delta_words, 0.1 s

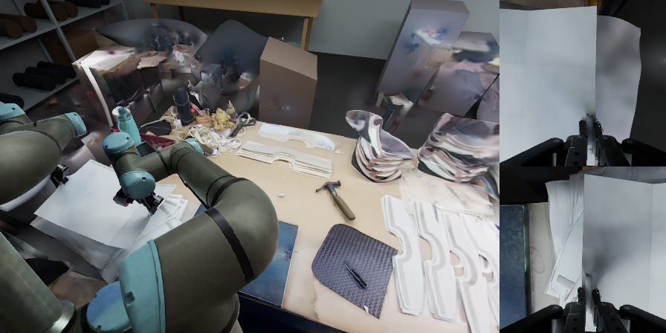R -351 740 501, 0 100 0, -94 0 35, 9. L -738 732 634, 0 100 0, -96 0 28, 9. Camera 866, 0 72 69, 100 0 0

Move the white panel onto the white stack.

R right 4 down 47 near 1 tipaway 0 close 9 L left 10 down 40 away 3 tipaway 0 close 9
